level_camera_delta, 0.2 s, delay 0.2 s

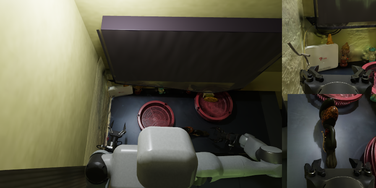R 532 1439 217, -47 83 29, 21 -21 96, 77. L -178 1335 286, 19 26 95, 98 1 -19, 89. Camera 1540, -1 93 36, 100 1 0

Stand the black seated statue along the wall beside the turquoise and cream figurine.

R503511496500499499501
